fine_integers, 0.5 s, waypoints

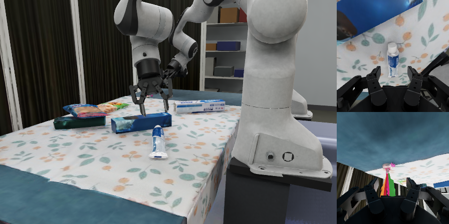R 624 -433 85, 36 71 -60, -89 45 1, 63. L 323 209 93, -34 35 -87, -89 -43 17, 60. Camera -31 873 282, 41 -88 -25, -91 -42 -1
62387,-43252,8490,-11911,19519,5997,6301,32270,20925,9309,-24547,16179,7445,6007

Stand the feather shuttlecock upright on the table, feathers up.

63970,-42177,6939,-11664,19216,6169,6300,32333,20998,9187,-24527,16147,7468,6000
